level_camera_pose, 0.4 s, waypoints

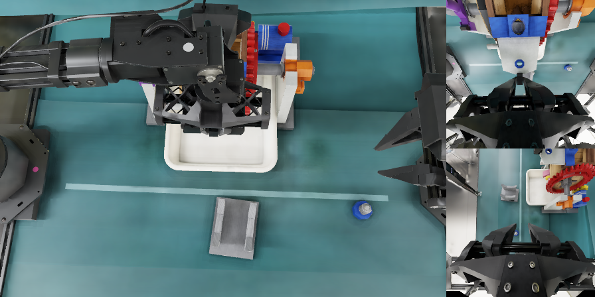R 223 531 152, -57 82 3, 3 -1 100, 30. L -21 555 209, -1 100 2, 100 1 -5, 14. Camera 785, -1 95 30, 100 1 0
R556633288443582503503499600030 L495639302499600502600501495014

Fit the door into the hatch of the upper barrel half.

R556633288443582502504500600031 L495640306499600502600502496011
